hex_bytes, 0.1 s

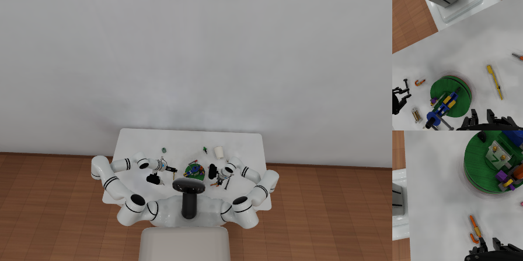R 170 1404 418, -13 99 3, 8 -2 100, 19. L -130 1310 457, 44 88 16, -86 37 35, 22. Camera 1473, 1 86 50, 100 -1 0

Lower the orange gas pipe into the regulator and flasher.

83A7DA8548107BC738B0E82787F7D5811827730AAF
